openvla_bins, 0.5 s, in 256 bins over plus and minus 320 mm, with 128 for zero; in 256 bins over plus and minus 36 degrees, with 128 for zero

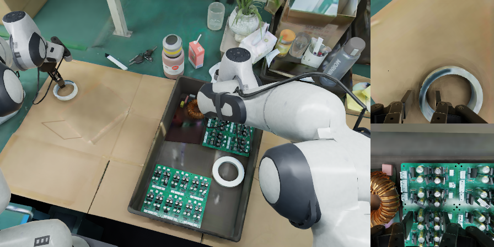R 136 -24 1062, -1 48 88, 97 23 -11, 48. L -533 -174 1162, 1 46 89, 66 66 -35, 38. Camera 974, 0 -46 -89

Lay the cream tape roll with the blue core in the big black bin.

128 129 130 128 128 128 23 128 129 129 128 128 128 99
